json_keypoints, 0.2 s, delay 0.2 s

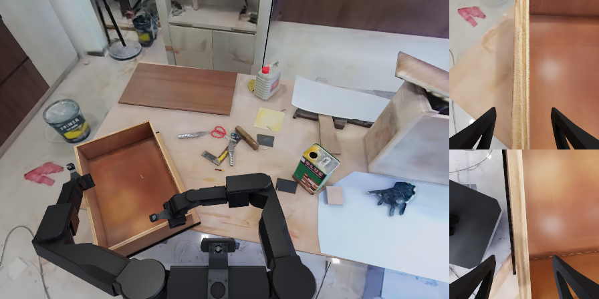R 303 211 175, -1 33 -94, 92 38 13, 63. L 500 666 131, 53 23 -81, 45 -89 4, 60. Camera -88 -12 1278, 57 -1 -82, 0 -100 1
{"right": {"points": [304.1, 171.4, 288.2, 265.2, 195.3, 169.6, 341.6, 227.2, 180.4]}, "left": {"points": [436.0, 638.4, 228.5, 517.9, 630.4, 132.4, 482.0, 701.9, 129.2]}}

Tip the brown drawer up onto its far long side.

{"right": {"points": [301.1, 177.3, 261.0, 263.7, 197.3, 141.0, 339.0, 233.8, 153.4]}, "left": {"points": [434.9, 635.9, 227.3, 515.7, 629.2, 130.3, 480.7, 700.3, 128.7]}}
